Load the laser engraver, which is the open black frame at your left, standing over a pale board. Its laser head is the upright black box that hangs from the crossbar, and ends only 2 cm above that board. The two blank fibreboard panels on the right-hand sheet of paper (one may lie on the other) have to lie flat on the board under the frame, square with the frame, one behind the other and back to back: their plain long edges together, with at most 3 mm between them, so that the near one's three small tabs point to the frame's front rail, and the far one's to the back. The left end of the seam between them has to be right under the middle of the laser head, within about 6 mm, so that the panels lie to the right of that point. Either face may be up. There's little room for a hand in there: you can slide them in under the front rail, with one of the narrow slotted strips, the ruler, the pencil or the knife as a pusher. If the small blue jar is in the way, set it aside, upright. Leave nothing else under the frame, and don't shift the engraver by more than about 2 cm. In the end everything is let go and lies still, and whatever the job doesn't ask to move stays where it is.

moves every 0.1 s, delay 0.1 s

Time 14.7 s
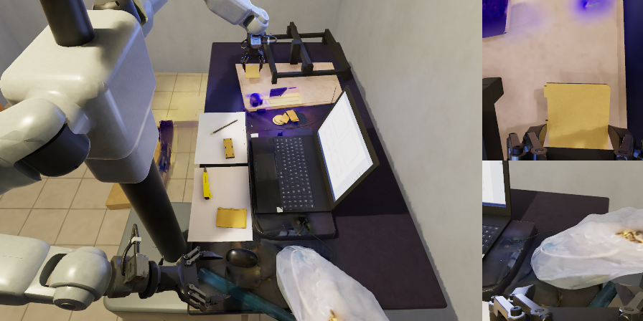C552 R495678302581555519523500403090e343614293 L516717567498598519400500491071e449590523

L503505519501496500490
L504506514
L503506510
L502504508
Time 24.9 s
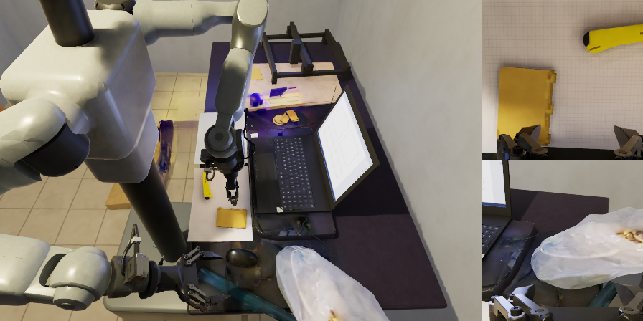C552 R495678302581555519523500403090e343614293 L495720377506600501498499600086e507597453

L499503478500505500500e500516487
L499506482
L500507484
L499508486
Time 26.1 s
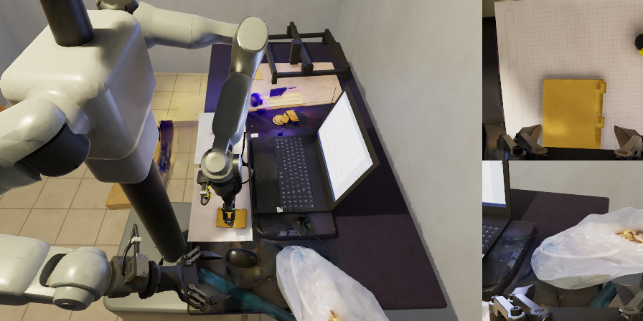C552 R495678302581555519523500403090e343614293 L494726365505600501502499600086e507607441

L501500497
L500499498
L501499498
L501499498
L500499498
hold
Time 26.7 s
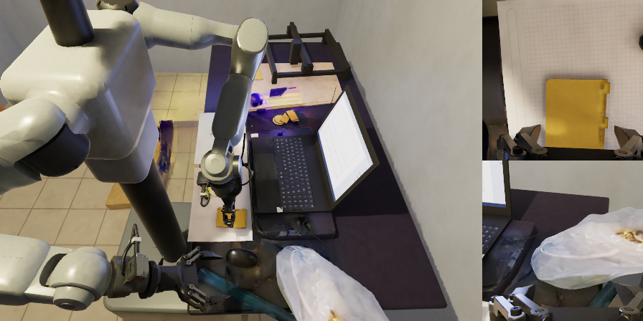C552 R495678302581555519523500403090e343614293 L494726364506600501502499600086e507608441

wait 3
L500502500
L499504500
L499505501
L499505501500501500500
L499506501
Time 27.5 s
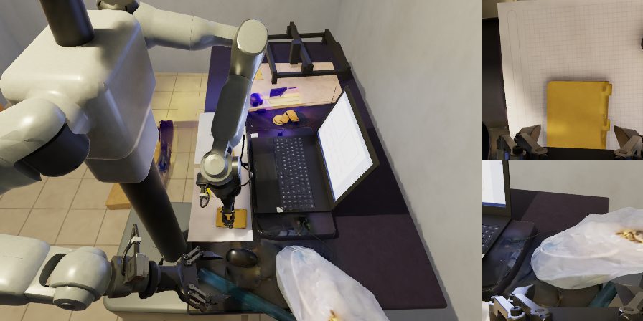C552 R495678302581555519523500403090e343614293 L494728364506600500503499600086e506609440

L499506501
L499506502
L500506501
L500506501
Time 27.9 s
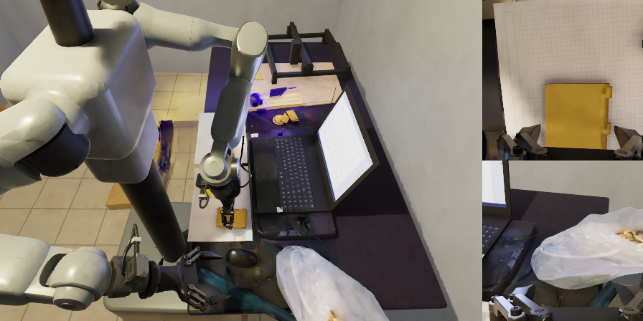C552 R495678302581555519523500403090e343614293 L493729364506600500503499600086e506610440

L500500500
L500500500
L500499500
hold
L500498501
L500496500
L500497500500500500473
L500498501500500500473
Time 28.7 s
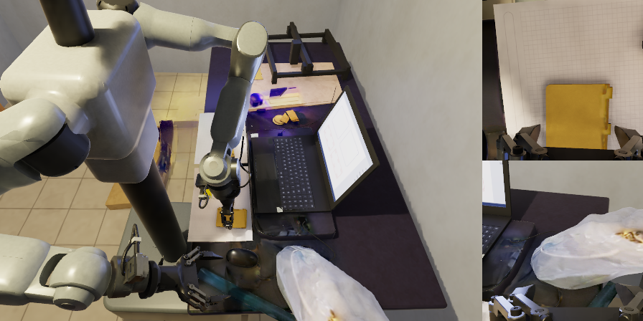C552 R495678302581555519523500403090e343614293 L493729364506600500504499600080e506610440

L500500501500500500481
L501500501500500500489
L501500501500499500489
L501500501500499500489
hold
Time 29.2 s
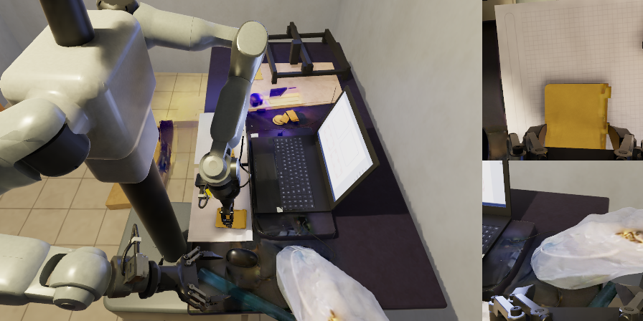C552 R495678302581555519523500403090e343614293 L493728364506600500504499600072e507608441

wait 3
L500481507
L500462514
L501467523500496500490
L500484530500493500490
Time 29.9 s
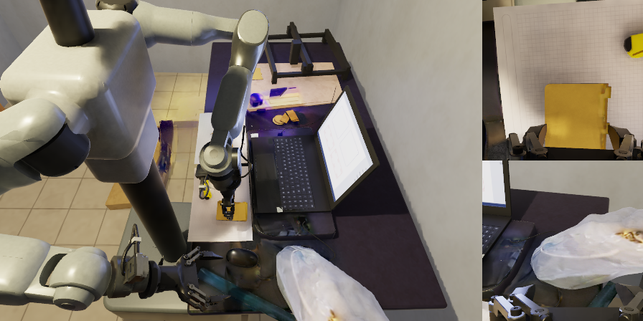C552 R495678302581555519523500403090e343614293 L494718369506600500500500600072e507603447

L498494534500492500490
L498495534500492500490
L498496535500492500490
L499497536500492500490
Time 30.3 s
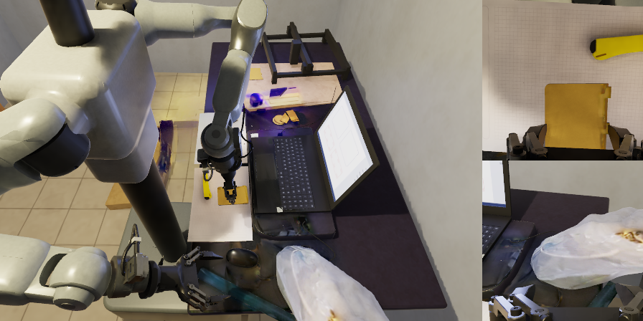C552 R495678302581555519523500403090e343614293 L494716383506600501488499599072e505600460

L499497536500492500490
L500497537500491500490
L500497537500491500490
L499497536500492500490
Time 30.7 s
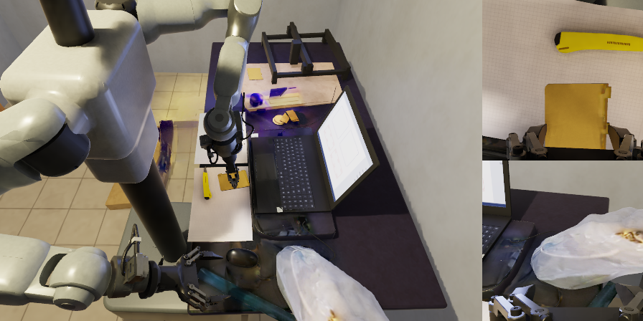C552 R495678302581555519523500403090e343614293 L495715399506600502475499597072e501597474

L499496536500492500490e485488532
L500496536500491500490e483488532
L500497537500491500490
L499497537500491501490
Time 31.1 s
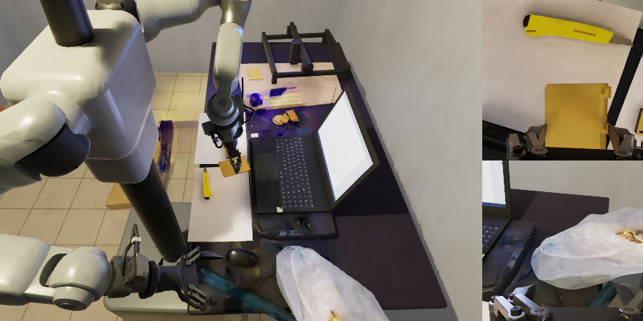C552 R495678302581555519523500403090e343614293 L496714413506600503463500593072e494593488

L499497536500491500490
L500497535500492500490
L500497536500492500490
L501497536500491500490
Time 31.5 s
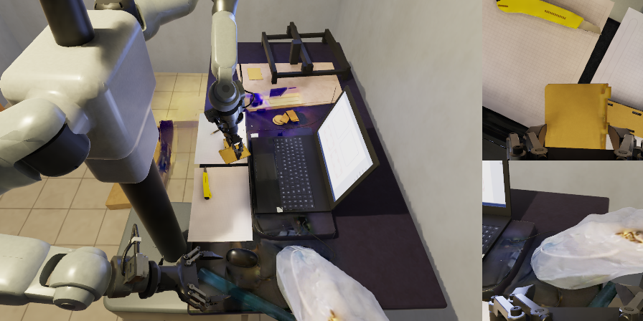C552 R495678302581555519523500403090e343614293 L496713428505600503451499587072e483591501

L500497536500491500490
L500497536500492500490
L500497536500492500490
L501497536500491500490
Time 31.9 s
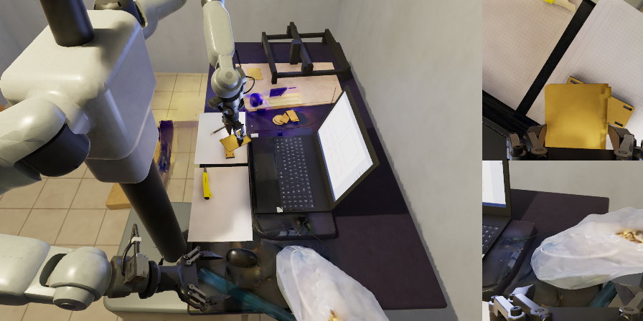C552 R495678302581555519523500403090e343614293 L496711445504600504439500579071e468588513

L501496536500491500490
L501497537500491500490
L501497538500491500490
L501497538501491500490
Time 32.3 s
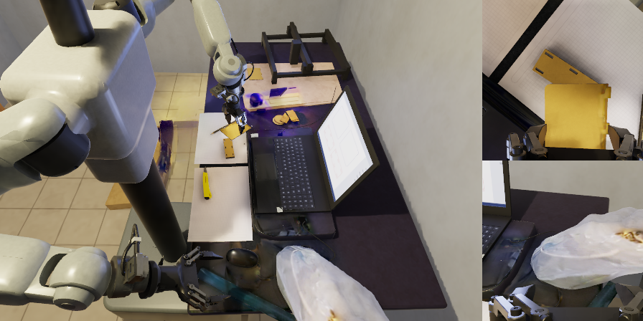C552 R495678302581555519523500403090e343614293 L497710458504600504431500572071e455588521

L502497537501491500490
L502497537500491500490
L502497538500490500490
L502497538500490500490
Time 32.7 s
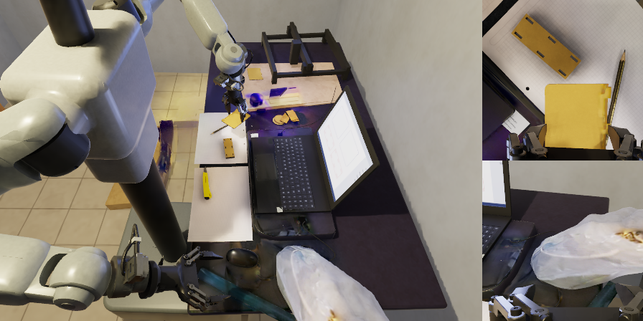C552 R495678302581555519523500403090e343614293 L497709473503600504422499562071e440590526

L503498538501491499490
L503498539501491499490
L502497538500491500490
L503497538500491500490
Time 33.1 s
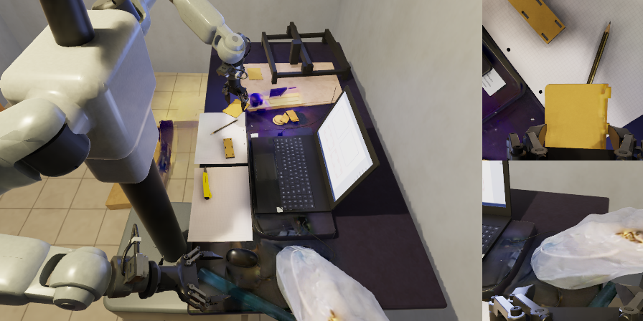C552 R495678302581555519523500403090e343614293 L497708488502600505414499552071e427593528

L503498538501490500490
L503498538501490500490
L503498538500491499490
L502499539500491499490
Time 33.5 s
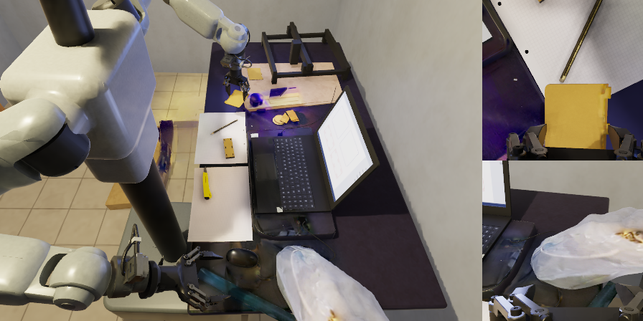C552 R495678302581555519523500403090e343614293 L498707503502600505409500540071e419596528

L501499539500490500490
L502500539500490500490
L503501540501490500490
L502501539501491500490
